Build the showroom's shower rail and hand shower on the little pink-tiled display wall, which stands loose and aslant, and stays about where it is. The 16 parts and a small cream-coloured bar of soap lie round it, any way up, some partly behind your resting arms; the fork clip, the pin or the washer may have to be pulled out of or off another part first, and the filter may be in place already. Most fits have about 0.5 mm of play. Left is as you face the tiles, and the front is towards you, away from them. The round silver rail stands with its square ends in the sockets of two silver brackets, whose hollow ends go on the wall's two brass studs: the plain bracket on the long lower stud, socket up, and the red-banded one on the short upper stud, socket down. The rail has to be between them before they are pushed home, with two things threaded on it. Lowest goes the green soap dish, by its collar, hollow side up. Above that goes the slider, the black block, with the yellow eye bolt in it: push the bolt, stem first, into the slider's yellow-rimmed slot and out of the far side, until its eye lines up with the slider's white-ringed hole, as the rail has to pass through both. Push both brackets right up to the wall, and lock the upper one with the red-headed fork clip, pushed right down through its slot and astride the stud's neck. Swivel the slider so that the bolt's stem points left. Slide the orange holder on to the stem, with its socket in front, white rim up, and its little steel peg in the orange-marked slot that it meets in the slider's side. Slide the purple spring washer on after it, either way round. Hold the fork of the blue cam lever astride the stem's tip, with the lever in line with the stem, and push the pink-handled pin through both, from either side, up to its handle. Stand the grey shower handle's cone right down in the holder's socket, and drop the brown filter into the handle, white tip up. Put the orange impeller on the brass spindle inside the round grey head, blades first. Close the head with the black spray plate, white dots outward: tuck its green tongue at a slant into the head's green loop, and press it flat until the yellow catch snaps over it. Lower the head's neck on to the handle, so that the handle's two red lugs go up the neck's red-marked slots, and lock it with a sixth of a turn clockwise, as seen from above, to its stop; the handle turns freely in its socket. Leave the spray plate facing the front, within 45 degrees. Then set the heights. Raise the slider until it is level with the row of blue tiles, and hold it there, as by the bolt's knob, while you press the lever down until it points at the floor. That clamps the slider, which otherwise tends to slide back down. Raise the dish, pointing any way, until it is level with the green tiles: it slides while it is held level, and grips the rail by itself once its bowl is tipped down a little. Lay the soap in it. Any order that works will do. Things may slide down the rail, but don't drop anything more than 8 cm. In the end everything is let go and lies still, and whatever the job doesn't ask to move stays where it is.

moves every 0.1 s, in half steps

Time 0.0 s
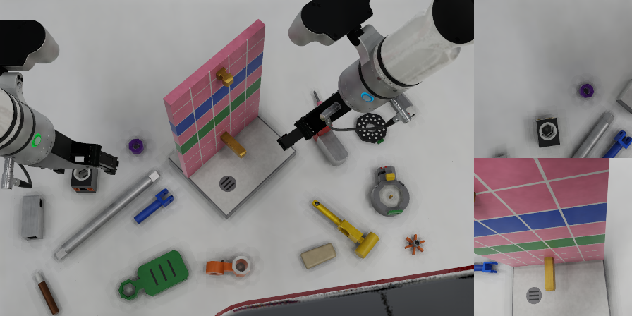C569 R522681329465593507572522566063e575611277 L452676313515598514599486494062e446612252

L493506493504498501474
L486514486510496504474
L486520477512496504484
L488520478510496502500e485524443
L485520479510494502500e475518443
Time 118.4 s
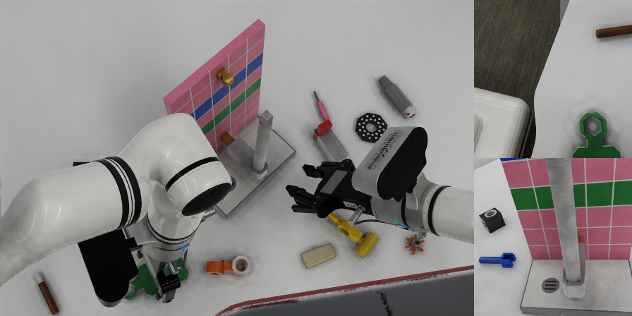C569 R522696316436567538561513578035e612606264 L471705284477597488455501589058e452596271

L498506498e502514490
L498506498e502514490
L499508496
L501506496
L500506498
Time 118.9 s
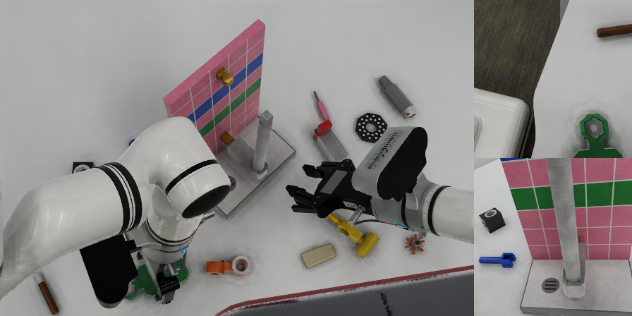C569 R522696316436567538561513578035e612606264 L470707283477597488455501589058e452598269

L500506498
L500506498
L500506498
L498506498
L498506498
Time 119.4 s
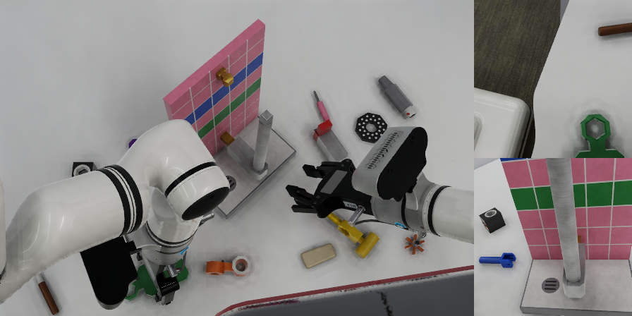C569 R522696316436567538561513578035e612606264 L470708283478597488455501589058e452598269

L498506498
L500506498
hold
hold
hold
hold
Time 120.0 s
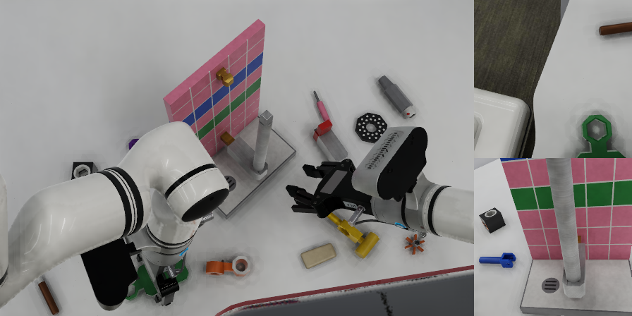C569 R522696316436567538561513578035e612606264 L470709283478597488455501589058e453599269

L500500500500500502460
L500500500500500502460
L500500500500502500460
L500500500500500500460
L500500502500500500460
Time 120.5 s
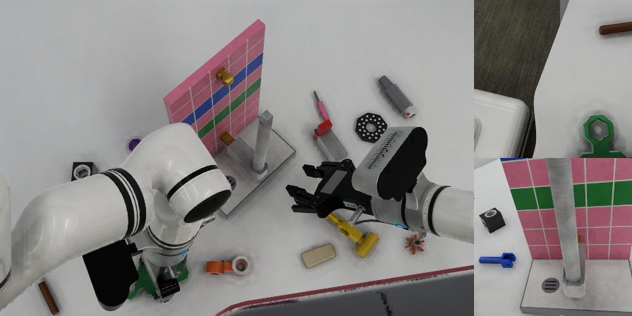C569 R522696316436567538561513578035e612606264 L470709283477597488455501589046e453599269

L500500502500500500460
L500500500
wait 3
R504488501510500504500 L500478500
R508474501519500507500 L500458500
R511468496521498510500 L499450506500506500490
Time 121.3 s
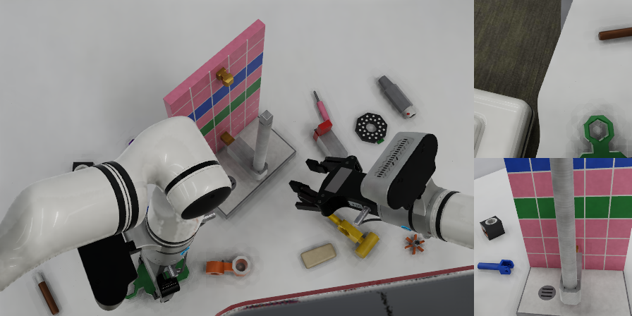C569 R524692317434561544560507580035e614608258 L470704283477597488456501590046e451596270

R511464496521496510500 L501450508500512498490
R512456500519490507500 L512440512503524496490
R512452502517486507500 L519430519503534496490
R517448509514480502500 L528424525501538496490
R517452507507478497500 L532422528503536496490
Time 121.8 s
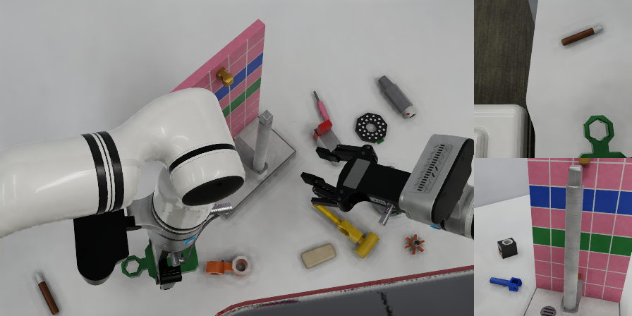C569 R526681317426551543550499587035e619605253 L476687286479598494481502598046e448587275

R511464510505482497500 L525442520502526498490
R507478509503488496500 L516464515502516500490
R506490503499492496500 L511474510500512500490
R505486505500492498500 L512472510500512500490
R503486505500492498500 L512472510500512500490
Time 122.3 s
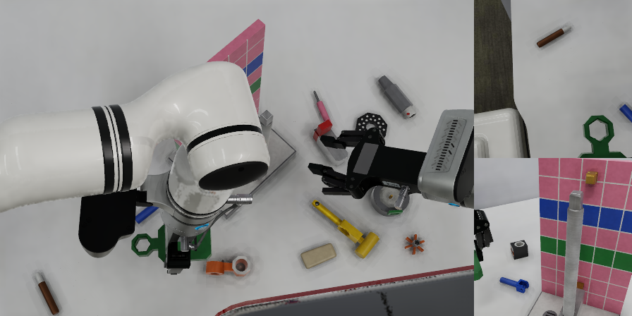C569 R527675318423552536541497591035e622597262 L480678289479598498496501600046e450581278

R503490505500494498500 L514474511500512498490e504492503
R503490505500494498500 L511478510502508498490e502496502
R502490500498494498500 L509480510502508500490
R503490505498494498500 L511476508500512500490
R503490505498492498500 L514474511500512500490
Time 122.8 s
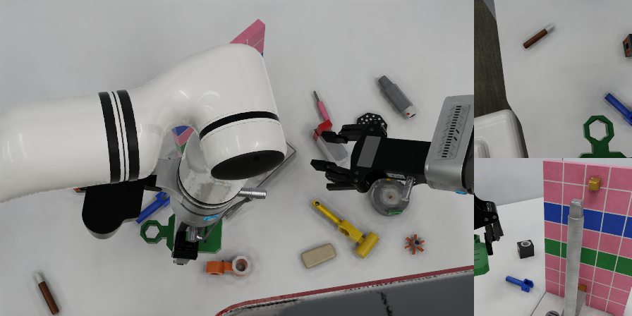C569 R527673318422554531536498593035e623593267 L484673291480598500506501600046e451579279

R505490505498492498500 L512474510502510500490
R505490507501492496500 L514474511502510500490
R503490507501494496500 L514474511500512500490
R503490505498494498500 L512476510500510500490
R504490503498494498500 L510478512502510500490
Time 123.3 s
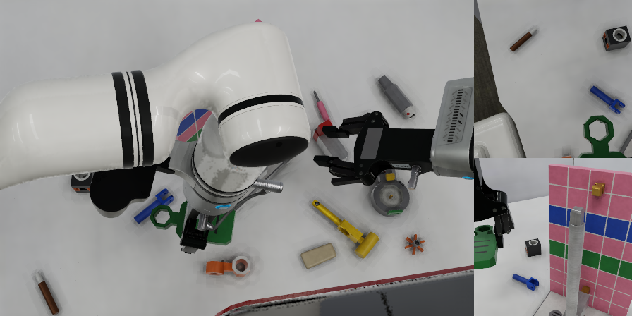C569 R528671319421556526530499595035e622588272 L487667294480598503515500599046e454575280

R503492507498492498500 L512476512502510500490
R503492507498492498500 L514474511500512500490
R503490507500494498500 L514474511500512500490
R503490505499494496500 L514476513502510500490
R505492505499494496500 L514476513502510500490
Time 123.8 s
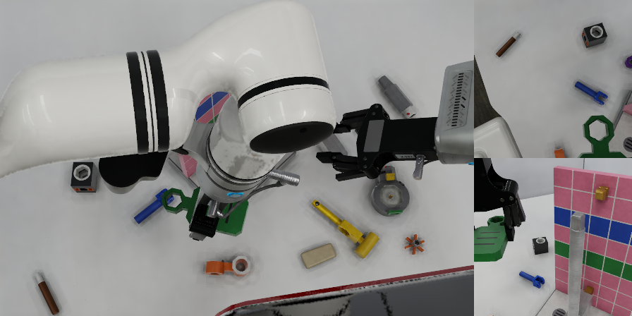C569 R528669320421558520524500597035e621583277 L491661296481598506526499597046e457571281

R503490509500494498500 L512478510500510500490
R503492507498494498500 L512478510500510500490
R503492507498492498500 L514478513502510500490
R503490507499492496500 L516476513502510500490
R503490507499492496500 L516476513502512502490
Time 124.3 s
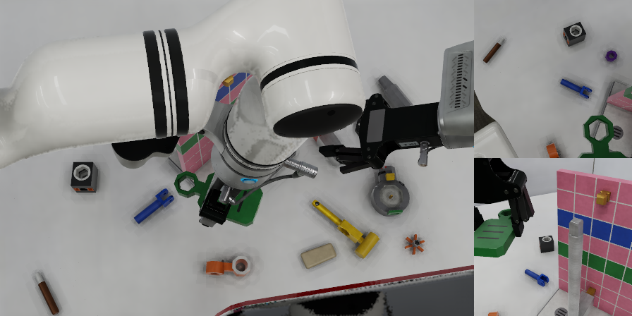C569 R528667321421560514518501598035e619579281 L495656299481598508535499594046e460568282

R501488506498492498500 L516476513502512502490
R503490509498492498500 L518476511500512500490
R503494505 L513484506500508500490
R503494507498494498500 L511484506500508500490
R503492507497494495500 L513480508500512502490
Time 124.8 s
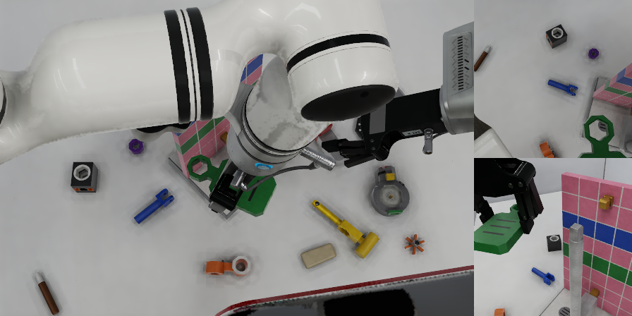C569 R529665322422562508513504599035e616576284 L499651301481598510545499589046e463565282

R500488510499492496500e492496509 L518478513502512500490
R501488508498490498500e493502505 L518478513502512500490
R503494507498492498500 L518478511502514500490
R499494504498494498500 L515482509502512502490
R497490508498492498500 L515482509500512502490
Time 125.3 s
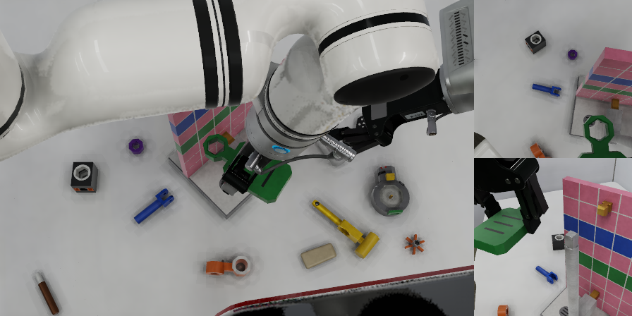C569 R529662324423563502506505600035e613575287 L503646304482597514555498584046e467561282

R498490510497490495500 L519482509500514502490
R498488512497490495500 L520480512502516500490
R496488512496490497500 L520482512502516500490
R497490508498492498500e480508509 L516484511502512502490
R496492510498492498500e478510510 L518484511502516502490
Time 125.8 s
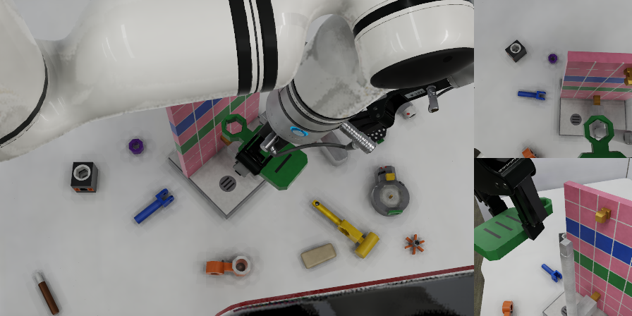C569 R529659327425566494499508600035e608575291 L507642307482597517566498575046e470558282

R498494512496492497500 L521486510500520502490
R495492517496492497500 L521488510502518502490
R492492513498492498500 L519490509502516502490
R495496507 L511494506500510500490
L511496506502512500490
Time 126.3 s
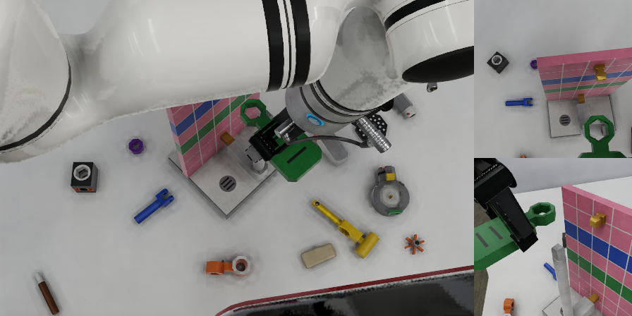C569 R528658330426567489494509599035e601576294 L511640309484596520576499565046e473557281

L513498508502518502490
L514498511501518504490
L513500508501516504490
L510504504502512502490e506512499
L506508503502508500490e500514500
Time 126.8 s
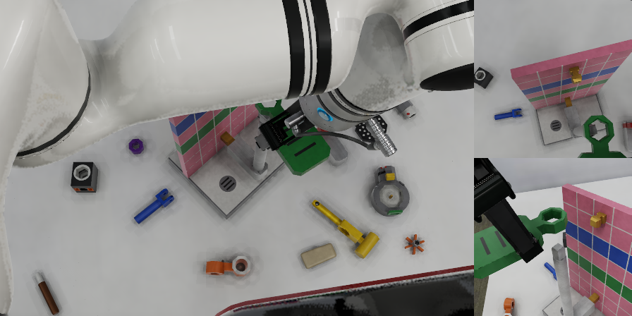C569 R528658330426567489494509599035e601576294 L514640311484596524584500554046e475557281

L502512500
L502510500500504502490
L500510500500504502490
L502506500
Re503510496 L500506500
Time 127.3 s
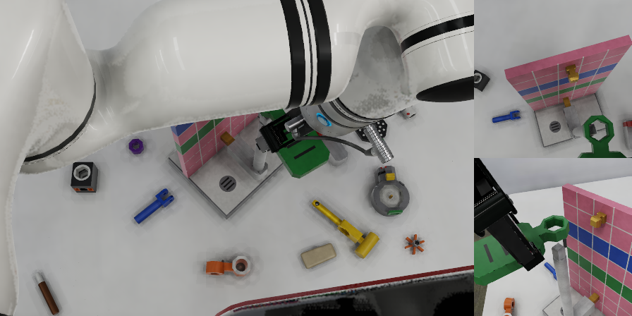C569 R528658330426567489494509599035e601576294 L514642311484596525586501552046e476559281

Re503510496 L500508500
R502502498 L500508500
L500508500
L498506500
L498506500
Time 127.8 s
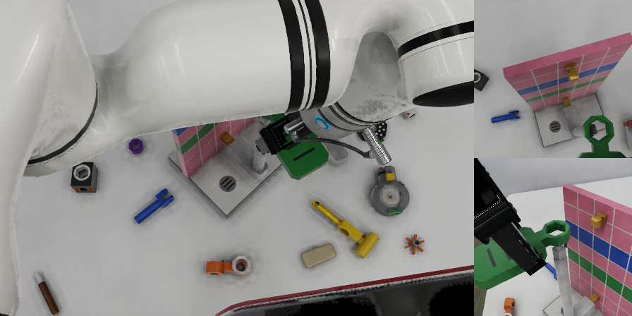C569 R528658330426567489494509599035e601577294 L514643311484596525586501552046e476560281

L500506500
L500506500
L500506500
L498506500
L498506500
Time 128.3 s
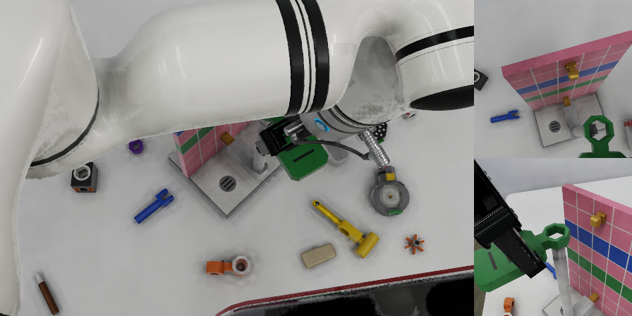C569 R528658330427567489494509599035e601577294 L514644311484596525586501552046e476560281

L500506500
L500508498
L500506498
hold
hold
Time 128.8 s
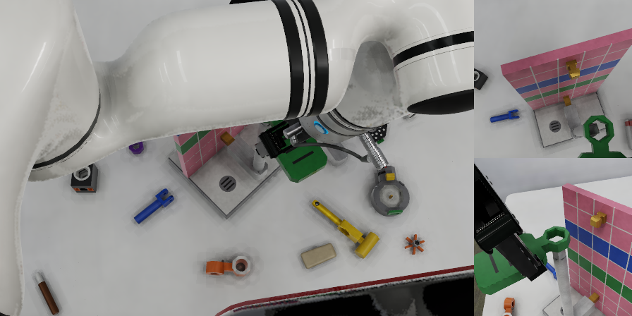C569 R528658330426567489494509599035e601577294 L514645311484596525586501552046e476561281

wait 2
L498502502
L496502501
L496502501498502500490
L498502502
L498502502
L498504502
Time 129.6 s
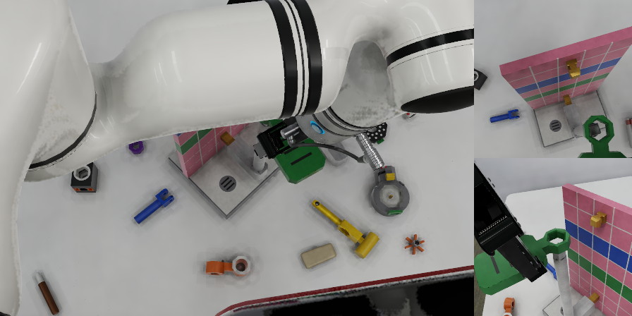C569 R528658330426567489494509599035e601577294 L514646311485596524586501551046e475561281

L498504502
hold
L500504500
L500506500
L500506500
L498506500
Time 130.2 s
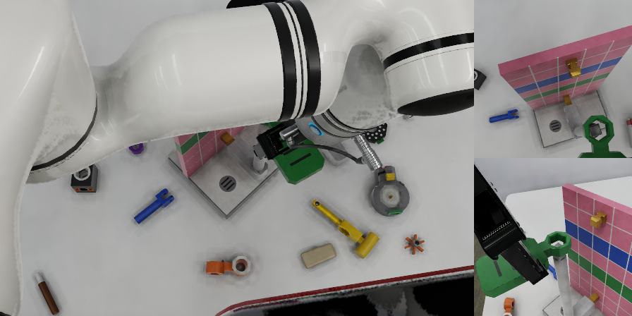C569 R528658330426567489494509599035e601577294 L514647312485596524586501551046e475562281

hold
L500502500
L502504500
L500506500
L500506500
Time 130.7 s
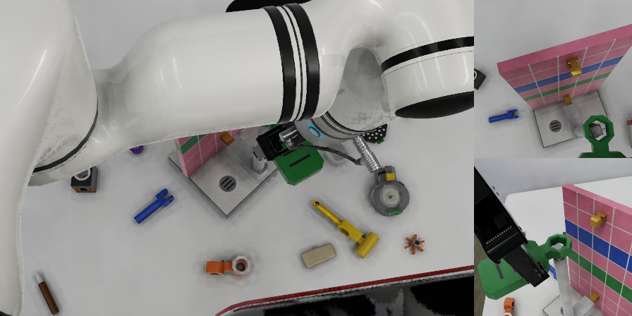C569 R528658330426567489494509599035e601577294 L514648312485596524586501551046e475563281

hold
L500504500
L498504500
L498506500
L500506500
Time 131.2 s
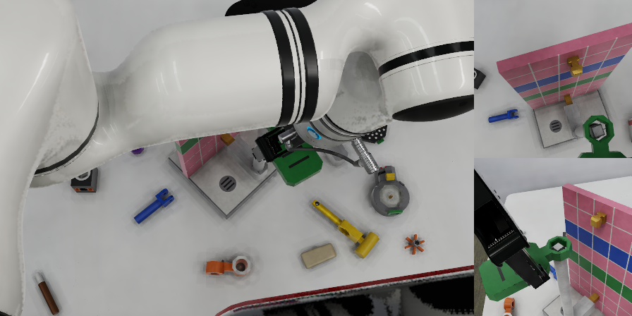C569 R528658330426567489494509599035e601577294 L513649312485596524586501551046e475563281

hold
L500502500
L498504500
L498506500
L500506500
hold
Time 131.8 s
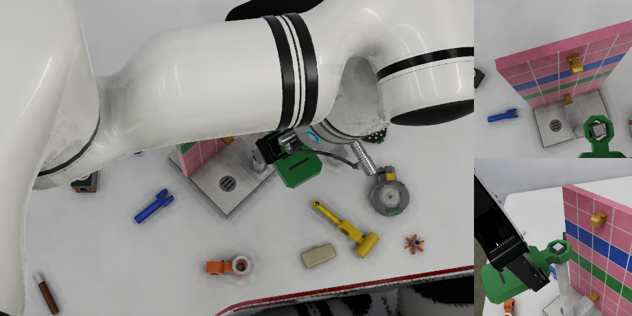C569 R528658330426567489494509599035e601577294 L514650311485596524586501551046e475564281

L500504500
L500504500
L500506500
L500506500
L498504500
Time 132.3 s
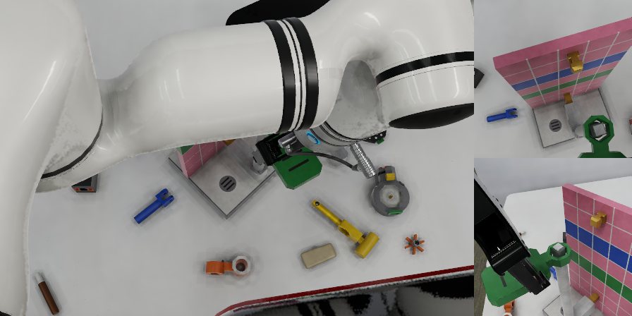C569 R528658330426567489494509599035e601577294 L514651311485596524586501551046e475565281

L498504500
L500504500
L500504500
L500504500
hold
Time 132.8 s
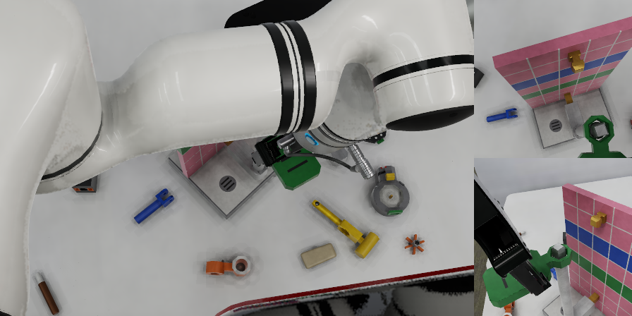C569 R528658330426567489494509599035e601577294 L513652311485596524586501551046e475565281

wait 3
L500508500
L500516500
L500520500
L500520500
L500518500
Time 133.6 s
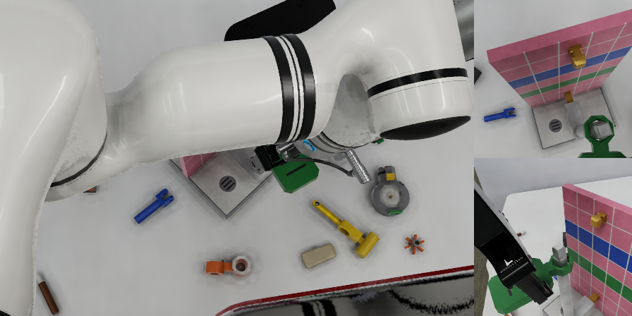C569 R528658330426567489494509599035e601577294 L513656312485596524586501551046e476567280

L500518500
L500520500
L500520500
L500520500
L500518500
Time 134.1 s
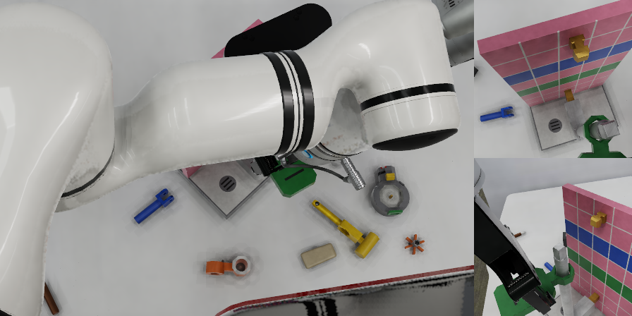C569 R528658330426567489494509599035e601577294 L513661312485596524586501551046e476570280

L500518498
L500520500
L500520500
L500520500e504498499
L500518500e504496499
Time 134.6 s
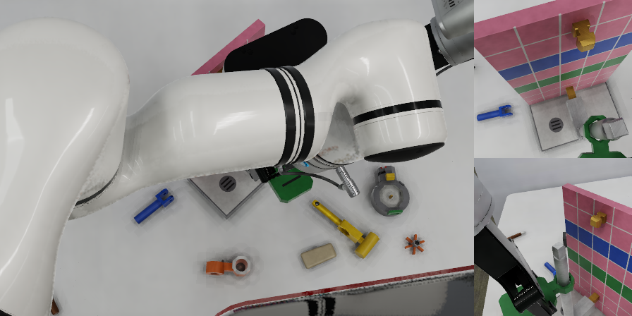C569 R528658330426567489494509599035e601577294 L513666312484596524586501551046e477572279

L502516500502498498490
L502518500
L502520498
L500520500
L500518500
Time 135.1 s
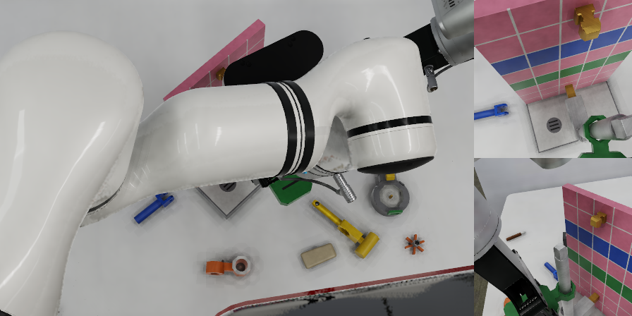C569 R528658330426567489494509599035e601577294 L513671312485596525586500552046e478574278

L500518498
L500518500
L500520500e509500497
L500520500e511498498
L502516498
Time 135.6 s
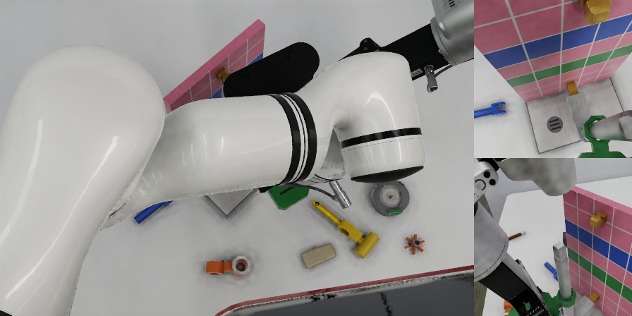C569 R528658330426567489494509599035e601577294 L513676312485596525586500552046e479575278

L502516500
L500520500
L500520500
L500520498
L500518500
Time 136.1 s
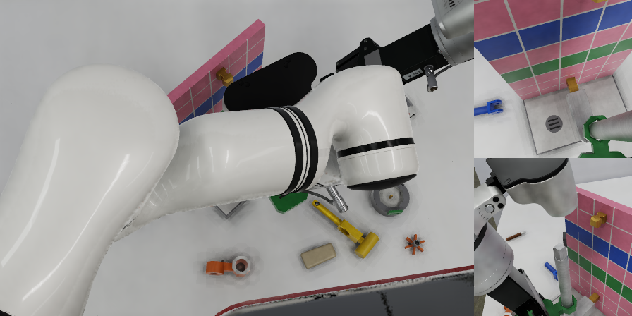C569 R528658330426567489494509599035e601577294 L513680312485596525586500552046e480578276

L500518500
L500518500
L500518498
L500516498
L500514500
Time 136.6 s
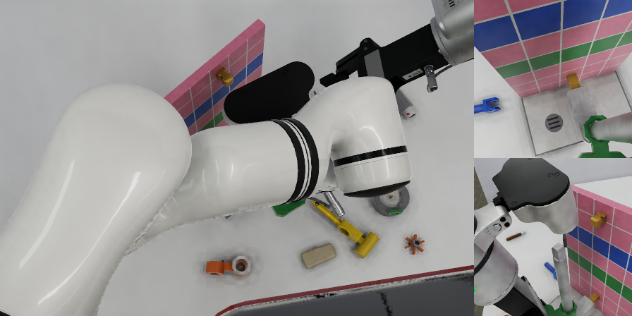C569 R528658330426567489494509599035e601577294 L513684312485596525586500552046e481581275

L500512500
L500510500
L500508500
L500508500
L500508500
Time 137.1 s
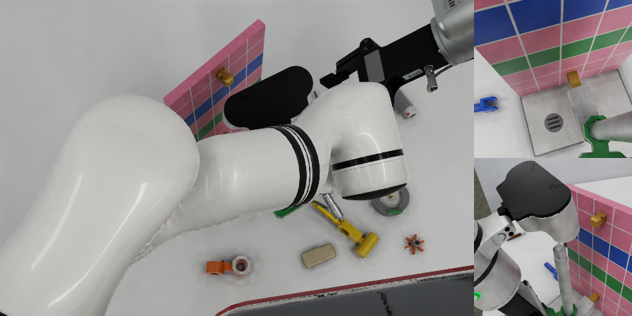C569 R528658330426567489494509599035e601577294 L513687312485596525586500552046e482582274

L500508500
L500508500
L500506500
L500506500
L500506500
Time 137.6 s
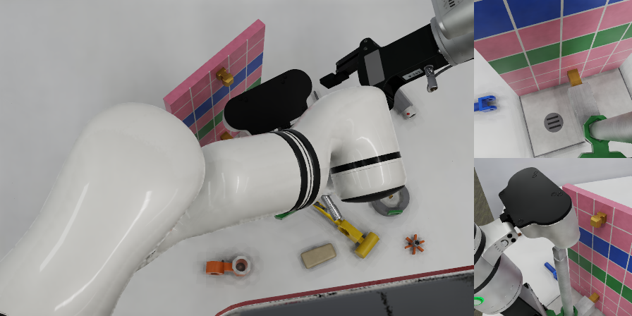C569 R528658330426567489494509599035e601577294 L513688312485596525586500552046e483584273

L500504500
L500504500
L500506500
L500506500
L500504500
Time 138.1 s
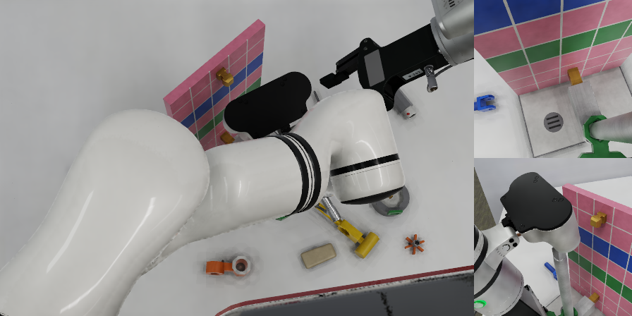C569 R528658330426567489494509599035e601577294 L513690312485596525586500552046e483584273

L500504500
L500506500
L500506500
hold
hold
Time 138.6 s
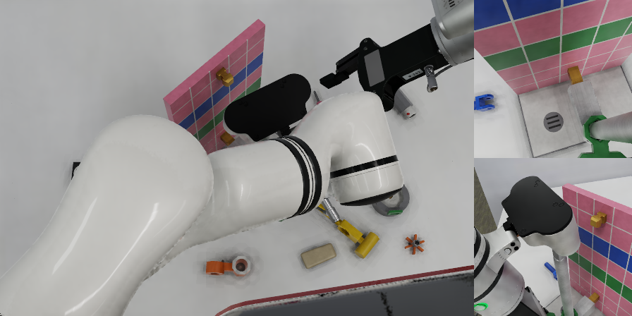C569 R528658330426567489494509599035e601577294 L513691313485596525586500552046e484585272

hold
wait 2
L500500500500500500514
L500500500500500500512
L500500500500500500510
hold
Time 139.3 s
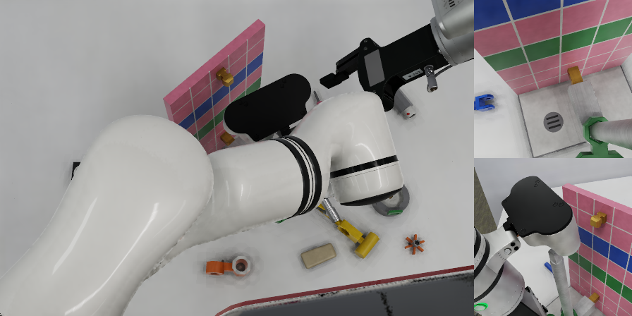C569 R528658330426567489494509599035e601577294 L513691313485596525586500552056e483585272

hold
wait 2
L503480494
L508460489
L505454493
L501460496498502500500
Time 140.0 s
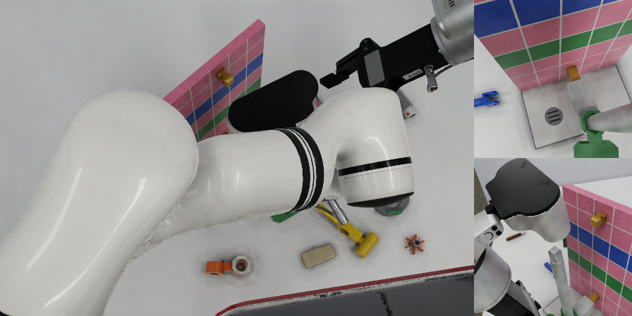C569 R528658330426567489494509599035e601577294 L514684310485596524586501551056e481581275

L485460493486506498500
L471456493479510494500
L462468498485508495500
L466482498490506496500
L470490495492506497500
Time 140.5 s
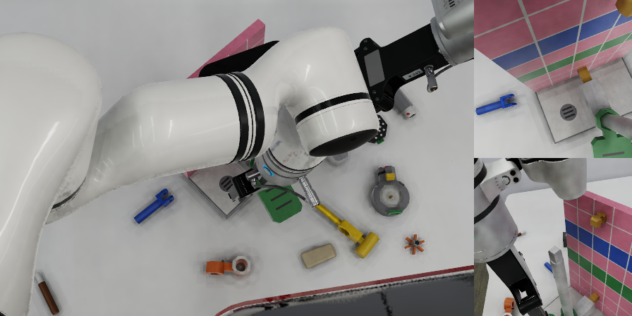C569 R528658330426567489494509599035e601577294 L508678308490599513590504543056e470576280

L470488499492504497500
L470488497492506497500
L470492497494506497500
L470498499496504497500
L470500499498504498500
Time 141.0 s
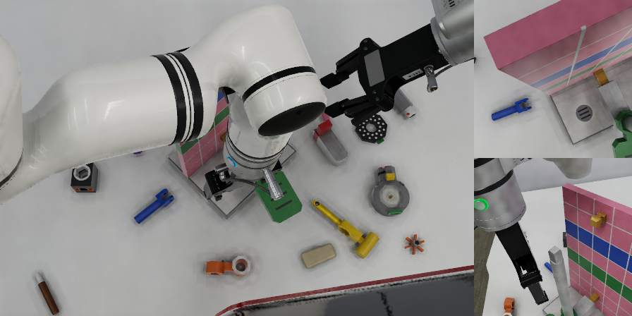C569 R528658330426567489494509599035e601577294 L500676307493599509593504538056e461575281

L470500499498506498500
L469500501498506498500
L467500501498504498500
L468500499498506498500
L478498500
